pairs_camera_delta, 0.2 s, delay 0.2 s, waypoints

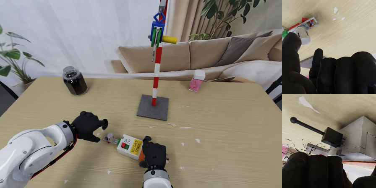R 46 259 565, -30 35 89, -33 84 -44, 80, tips -22 -88 213, -4 -197 208, -4 -128 129, 4 -129 100, 23 -132 101. L -179 169 553, 34 72 61, 26 -70 67, 37, tips -21 136 197, -7 177 190, -21 139 96, -6 135 87, 10 128 81. Camera 621, -1 -68 -74

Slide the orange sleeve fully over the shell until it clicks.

R: position x=+1 y=+3 z=+0 rotation rx=-0.6 ry=+0.1 rz=-0.4 grip=-43 thumb thumb_x=-1 thumb_y=-1 thumb_z=+0 index index_x=-1 index_y=-1 index_z=+0 | L: position x=+24 y=+0 z=-1 rotation rx=+1.0 ry=-1.4 rz=+0.6 grip=+4 thumb thumb_x=+0 thumb_y=+0 thumb_z=+0 index index_x=+0 index_y=+0 index_z=+0
